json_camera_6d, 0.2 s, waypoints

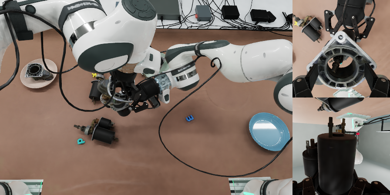R -108 26 801, -86 45 -26, 51 77 -38, 62. L -87 -33 677, -21 39 90, 62 76 -18, 80. Camera 951, 3 -46 -89
{"right": {"position": [-0.108, 0.026, 0.801], "rotation": [-0.028, 0.459, 0.888, 0.514, 0.769, -0.381], "gripper": 0.062}, "left": {"position": [-0.087, -0.033, 0.677], "rotation": [0.757, -0.517, 0.400, 0.619, 0.764, -0.184], "gripper": 0.080}}

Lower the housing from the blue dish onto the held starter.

{"right": {"position": [-0.108, 0.026, 0.801], "rotation": [-0.028, 0.459, 0.888, 0.514, 0.769, -0.381], "gripper": 0.022}, "left": {"position": [-0.090, -0.023, 0.688], "rotation": [0.805, -0.460, 0.376, 0.553, 0.810, -0.194], "gripper": 0.066}}
